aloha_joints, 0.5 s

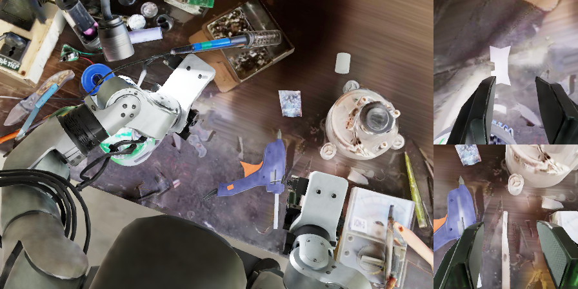R joints -23 -52 43 -38 82 27 -60, 232 -114 89, 66 8 -75, 12 -99 0, 44. L joints -45 40 -33 7 -90 64 46, 283 122 25, 31 -9 -95, -25 -97 1, 34. Camera 111 -7 1017, 14 6 -99, 39 -92 0
[-0.785, 0.706, -0.581, 0.115, -1.574, 1.113, 0.805, 0.42, -0.407, -0.913, 0.743, -0.666, 1.438, 0.479, -1.051, 0.54]

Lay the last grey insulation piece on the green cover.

[-0.802, 0.730, -0.591, 0.159, -1.533, 1.118, 0.736, 0.42, -0.407, -0.913, 0.743, -0.666, 1.438, 0.479, -1.051, 0.54]
